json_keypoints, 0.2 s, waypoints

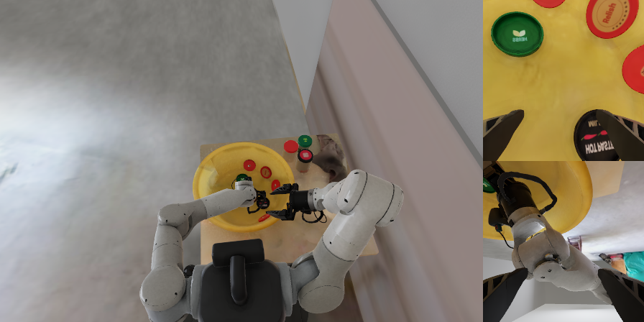R 322 -138 321, 26 83 -50, -94 33 6, 82. L 488 -87 36, 38 -20 -90, -13 -98 16, 81. Camera -124 -9 1301, 55 -3 -84, -9 -100 -3
{"right": {"points": [291.5, -237.3, 380.9, 370.3, -155.1, 317.3, 274.3, -121.4, 323.7]}, "left": {"points": [442.1, -62.6, 143.9, 481.2, -136.6, 44.1, 494.6, -37.5, 27.4]}}

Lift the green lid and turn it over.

{"right": {"points": [291.5, -237.5, 381.0, 370.7, -155.5, 317.5, 274.3, -121.5, 323.8]}, "left": {"points": [501.2, -34.7, 135.9, 564.6, -100.1, 42.5, 581.6, 0.8, 39.5]}}
